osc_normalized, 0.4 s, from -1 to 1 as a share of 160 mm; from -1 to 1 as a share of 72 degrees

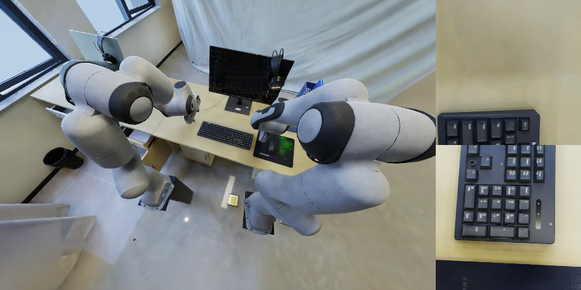R 435 -280 151, 0 11 -99, 99 -10 -1, 75. L 499 198 152, 13 -11 -99, 98 -12 14, 76. Camera -90 -80 867, 46 9 -88, 19 -98 0

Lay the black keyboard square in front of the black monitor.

[0.000, -0.002, 0.043, 0.002, -0.003, 0.000, -1.00, -0.008, -0.049, 0.043, 0.000, 0.000, 0.000, -0.99]
